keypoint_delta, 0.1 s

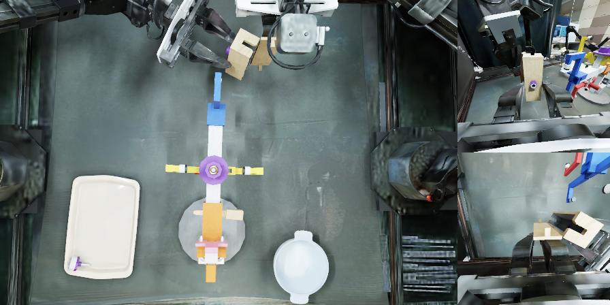R 106 521 235, 0 95 -30, -100 -1 -3, 7. L 30 529 219, 89 2 -46, -46 -3 -89, 37. Camera 699, 5 100 7, 100 -5 0

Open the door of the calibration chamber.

R500500501520500500480499498 L500499500517501534483499468
